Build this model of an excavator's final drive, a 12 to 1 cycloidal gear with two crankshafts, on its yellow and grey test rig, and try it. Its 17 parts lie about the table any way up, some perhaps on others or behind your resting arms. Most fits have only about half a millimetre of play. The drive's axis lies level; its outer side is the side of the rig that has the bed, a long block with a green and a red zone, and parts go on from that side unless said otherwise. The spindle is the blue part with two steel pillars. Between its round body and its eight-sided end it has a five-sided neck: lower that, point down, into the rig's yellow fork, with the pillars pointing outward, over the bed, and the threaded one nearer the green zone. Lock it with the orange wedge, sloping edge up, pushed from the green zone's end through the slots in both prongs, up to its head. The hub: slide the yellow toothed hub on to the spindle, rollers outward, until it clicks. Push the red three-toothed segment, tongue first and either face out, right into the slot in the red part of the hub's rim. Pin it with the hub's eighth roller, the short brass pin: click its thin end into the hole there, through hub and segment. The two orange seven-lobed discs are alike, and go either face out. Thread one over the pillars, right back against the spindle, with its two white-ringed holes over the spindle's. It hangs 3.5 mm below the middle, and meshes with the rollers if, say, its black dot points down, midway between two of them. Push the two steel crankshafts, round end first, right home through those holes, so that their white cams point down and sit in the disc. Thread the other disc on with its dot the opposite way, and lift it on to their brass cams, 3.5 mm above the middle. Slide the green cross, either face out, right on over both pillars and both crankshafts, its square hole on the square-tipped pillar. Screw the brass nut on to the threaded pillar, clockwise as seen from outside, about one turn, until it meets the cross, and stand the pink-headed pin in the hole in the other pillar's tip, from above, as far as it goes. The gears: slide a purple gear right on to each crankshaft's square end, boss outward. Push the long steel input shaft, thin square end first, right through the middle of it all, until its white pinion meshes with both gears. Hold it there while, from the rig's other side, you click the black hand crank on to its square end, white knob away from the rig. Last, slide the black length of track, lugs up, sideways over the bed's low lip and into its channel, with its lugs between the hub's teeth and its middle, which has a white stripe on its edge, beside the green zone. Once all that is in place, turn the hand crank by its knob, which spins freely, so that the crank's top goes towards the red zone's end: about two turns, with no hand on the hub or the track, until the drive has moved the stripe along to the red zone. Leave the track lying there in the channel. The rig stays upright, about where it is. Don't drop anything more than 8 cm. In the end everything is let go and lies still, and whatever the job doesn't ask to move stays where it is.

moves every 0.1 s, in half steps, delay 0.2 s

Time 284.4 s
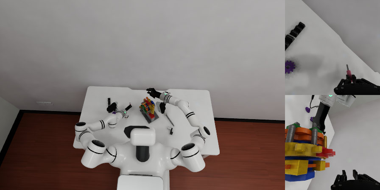C560 R502783420429540558475409533023e581749323 L465824407529568568568436535011e401741328

L491482478485480476490
L493482477485480479490
L494480476486480480490
L496480475483480484490
